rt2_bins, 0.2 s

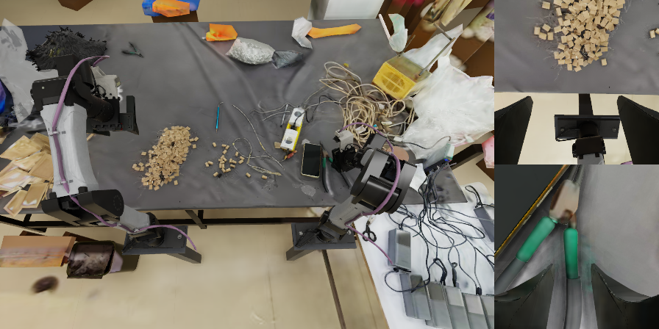R 291 -414 22, 59 27 -76, 44 -90 2, 36. L 274 356 312, 43 1 -90, 2 -100 0, 87. Camera -157 -26 897, 46 -1 -89, -3 -100 -1

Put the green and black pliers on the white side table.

0 128 129 123 128 128 128 255 128 128 128 128 128 128 0
